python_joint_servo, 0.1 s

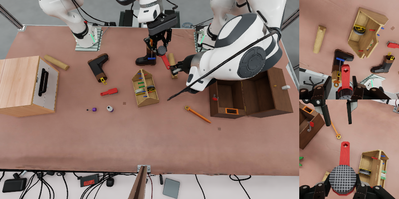R joints 28 14 36 -99 -25 131 47, 382 84 378, 35 26 -90, 47 -88 -8, 48. L joints -17 26 -10 -70 -27 77 -59, 483 150 402, -50 -32 -81, 52 -85 2, 42. Camera 836 32 936, -32 -1 -95, -2 100 0
right.servo_j([0.495, 0.239, 0.623, -1.722, -0.433, 2.288, 0.815])
right.gripper.move(0.048)
left.servo_j([-0.291, 0.458, -0.168, -1.226, -0.468, 1.344, -1.033])
left.gripper.move(0.042)

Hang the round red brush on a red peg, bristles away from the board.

right.servo_j([0.546, 0.315, 0.592, -1.659, -0.570, 2.272, 0.827])
right.gripper.move(0.009)
left.servo_j([-0.292, 0.462, -0.168, -1.220, -0.468, 1.342, -1.035])
